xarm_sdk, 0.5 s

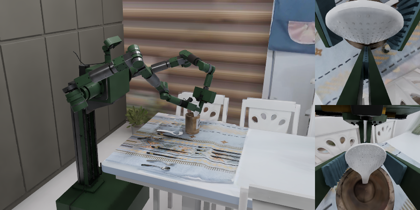R 547 139 153, 52 72 -46, 82 -57 4, 62. L 562 162 129, -18 -30 -94, -85 53 -1, 0. Camera 951 -1674 851, -33 88 -34, 94 35 0
right.set_servo_cartesian([547.1, 139.2, 153.0, 174.6, -62.3, 59.9])
right.set_gripper_position(615)
left.set_servo_cartesian([561.7, 161.6, 128.8, -179.4, -20.6, -122.2])
left.set_gripper_position(0)

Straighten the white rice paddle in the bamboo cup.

right.set_servo_cartesian([546.7, 140.5, 150.2, 174.1, -61.9, 60.4])
right.set_gripper_position(491)
left.set_servo_cartesian([561.9, 161.7, 128.8, -179.4, -20.6, -122.3])
